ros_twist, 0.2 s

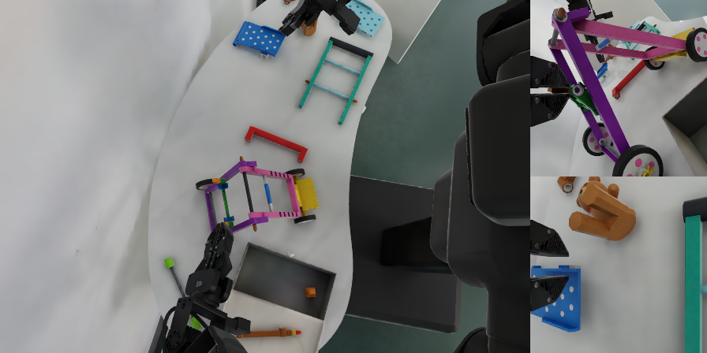R 415 -512 60, 46 -10 -88, 20 98 0, 24. L 435 112 181, 6 -90 -44, 75 33 -58, 8. Camera 329 160 963, 5 -23 -97, -98 -21 0

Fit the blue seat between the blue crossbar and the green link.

right_twist: {linear: {x: 0.012, y: -0.003, z: -0.025}, angular: {x: 0.00, y: 0.00, z: 0.00}}
right_gripper: {position: 0.024}
left_twist: {linear: {x: 0.000, y: 0.000, z: 0.000}, angular: {x: 0.00, y: 0.00, z: 0.00}}
left_gripper: {position: 0.000}
